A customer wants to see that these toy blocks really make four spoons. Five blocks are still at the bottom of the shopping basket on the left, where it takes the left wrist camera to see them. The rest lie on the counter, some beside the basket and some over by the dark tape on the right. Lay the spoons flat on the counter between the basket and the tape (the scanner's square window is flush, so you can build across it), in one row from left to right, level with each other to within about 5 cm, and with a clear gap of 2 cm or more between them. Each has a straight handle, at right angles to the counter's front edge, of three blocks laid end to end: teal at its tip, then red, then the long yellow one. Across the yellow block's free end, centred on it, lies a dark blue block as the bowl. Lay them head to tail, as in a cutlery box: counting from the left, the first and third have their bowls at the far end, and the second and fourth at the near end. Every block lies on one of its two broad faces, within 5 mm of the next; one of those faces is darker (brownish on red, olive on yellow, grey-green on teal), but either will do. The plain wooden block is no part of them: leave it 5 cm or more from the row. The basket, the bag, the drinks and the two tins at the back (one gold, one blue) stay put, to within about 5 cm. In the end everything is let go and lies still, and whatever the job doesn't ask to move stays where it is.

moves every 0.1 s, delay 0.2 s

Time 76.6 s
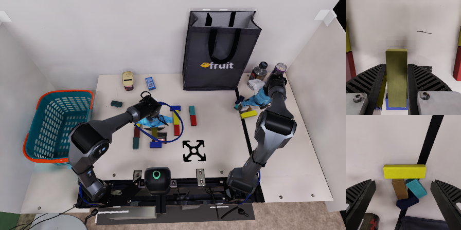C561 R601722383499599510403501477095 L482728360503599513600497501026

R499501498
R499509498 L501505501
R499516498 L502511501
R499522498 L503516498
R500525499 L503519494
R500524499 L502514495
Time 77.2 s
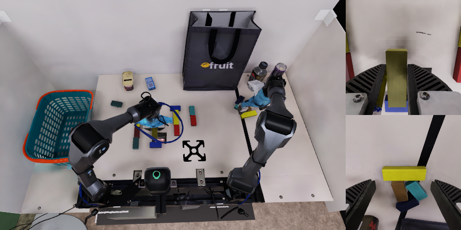C561 R601726382499599510403501477095 L483730361503599514600497501026

R499523499 L501508497
R499515499 L500503500499500501514
R500508499 L500502500499500501514
R499502499 L500502500499500501511
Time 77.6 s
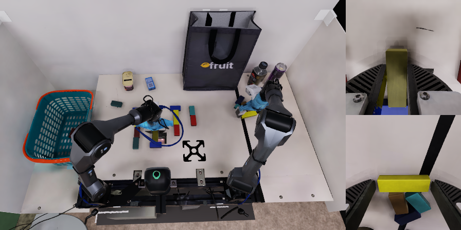C561 R601733382499600510403501477095 L483733359503599513600497501027

R499502499
R500502499
R499502499
R499502499
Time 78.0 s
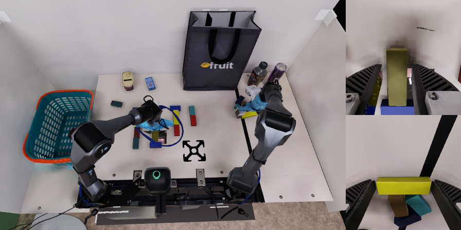C561 R601733382499600510403501477095 L483733359503599513600497501038

R500502499500501500479
R499502499500501500479
R499503499500500500488
R500502499500500500491
R500502499500500500491
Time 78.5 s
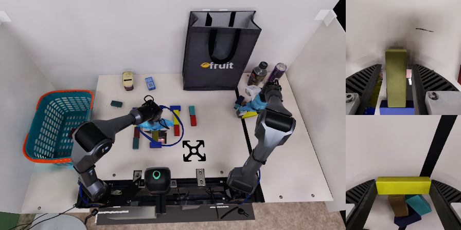C561 R601733382499599510403501477084 L484733360503599513600497501038

R499503499500500500491
R499503499 L497483500
R500502499 L494466501
R500502499 L472461504500501500506
R499502499 L450463507500502501506
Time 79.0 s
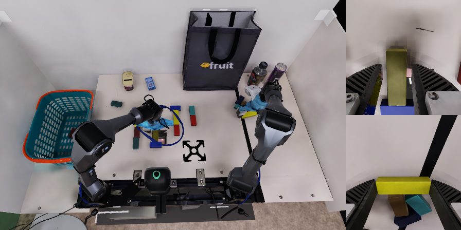C561 R601733382499599510403501477084 L483730359501599512600498501038

R496487498500496499490 L431474510499502502500
R494471497500492499490 L421485509497502503500
R472470486499480499490 L418490507497503503500
R452471477498471499490 L418491507497503503500
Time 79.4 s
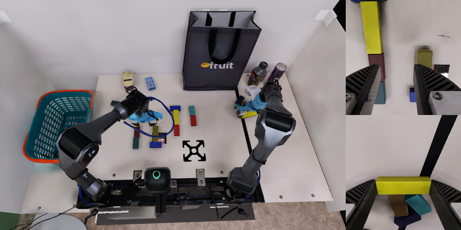C561 R601732382499599510403501475084 L464719363500599513600500499043

R436481469497464499490 L420490507497503502500
R428491463496462499490 L421489507497503502500
R427495462497461499490 L421490507499504502500
R428495462498461499490 L422489509501504502500
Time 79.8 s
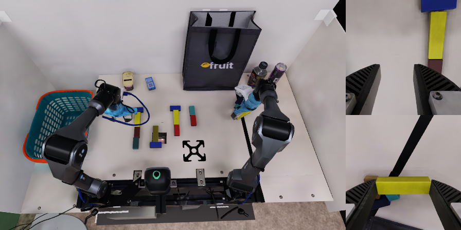C561 R581724373496600508421502438084 L433716366496600509600504497043

R429494464499461500490 L423489511503504502500
R429494464499461500490 L422490512503504502500
R429494463499462501490 L422494512502504503500
R428494462499462502490 L422499513501504503500
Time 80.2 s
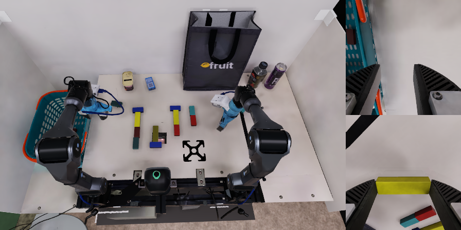C561 R561722364494600505451502413084 L409713368493599510600507494043

R432496463500465502490 L424508512499504503500
R437498465500467502490 L425516512497503502500
R457510476500478501490 L436536510496503501500
R476521486499489501490 L446551508495503501500
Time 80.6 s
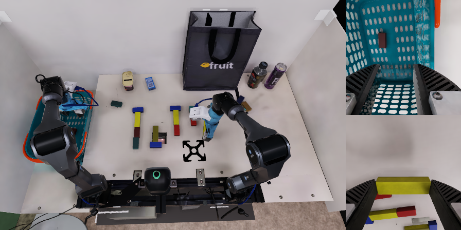C561 R539721353491600502491501400084 L383715371490599508599510491043

R490518493499496501490 L462566506496503501500
R496511497 L472573506499504502500
R498504498 L479573505500503503500
R499502497 L483573502500503503500
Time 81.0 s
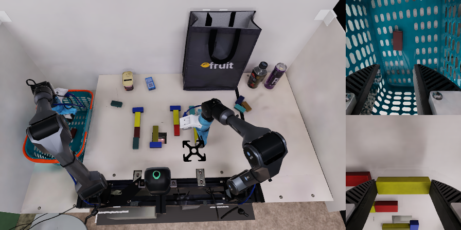C561 R533726350490599501501501400084 L370735373491600502599509488043

R499502497 L488561501
R499502497 L491548500
R499502497 L494527500
R499502497 L495512500503498501500
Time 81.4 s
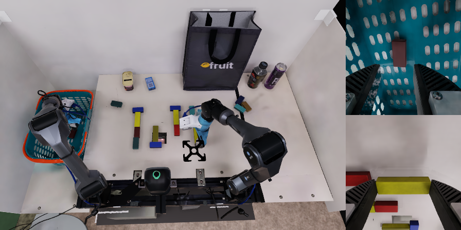C561 R533726350490599501502501400084 L367757373490599501598510484043

R499502497 L496503499
R499502497 L497501498
R500501498 L498501497
L498501498
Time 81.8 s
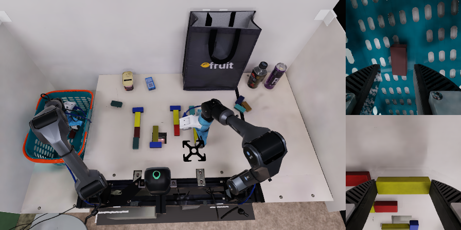C561 R533726350490599500501500400084 L366759373489599502598511484043

L497500498
L497500498
L497500498
L497500498
L497500498
L497500498
L498500499
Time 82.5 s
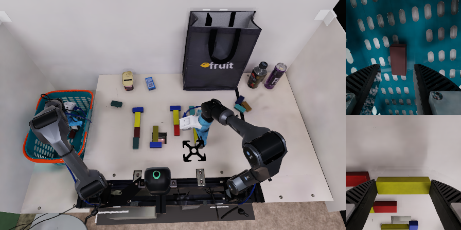C561 R533726350489599500502500400084 L366760373489599502598511485043

hold
L499498501
L499498501
L499498500
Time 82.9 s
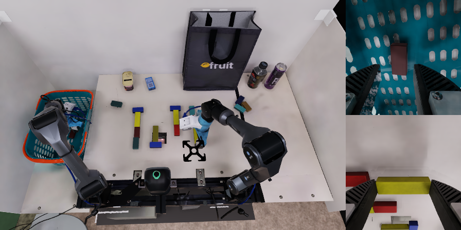C561 R533727349490599500502500400084 L366760372489599503598511486043

L499498500
L500498501
L500498501
L500498501
L500498501
R499506498 L499505500500501500500
R498512497 L498512499500502500500
R497517499 L497519499
R497519501 L498526497
R497513503 L500528497
R498506503 L500527497
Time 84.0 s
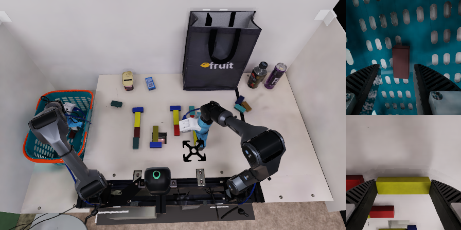C561 R533731348490599499502499400084 L365764373488599504598512486043

R499501502501500500514 L500518498
R499500502501500500513 L500511498
R499500502501500500509 L500506498
L500504498
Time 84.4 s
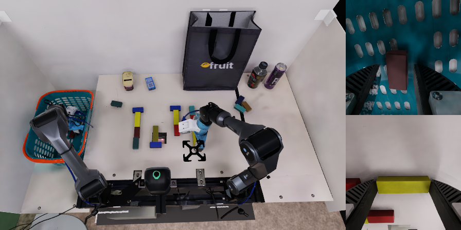C561 R532733348490599499502499400094 L365769373488599504598512484043

L501504498
L501504498
L501504498
L501504498
L501504497
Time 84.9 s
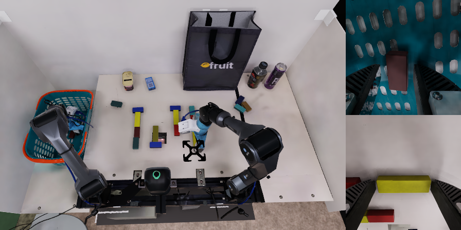C561 R532733349490599500502500400095 L365769373488599504598512484043

R501486502501501500500 L501504498499499499460
R502472503502501499500 L500504498499499500460
R503472489501501497500 L500504498499499500471
R504477475500500495500 L501504498499500500474
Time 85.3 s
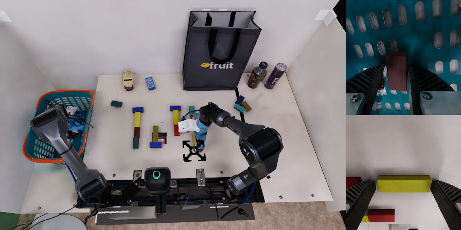C561 R532731349489599501501501400095 L365770373488599504598512485027

R503488465499500493460 L501503498499500499474
R504497460499501492460 L501503499499500499474
R504504464500501492460 L505487499
R503508469501501493460 L509469499499501499490
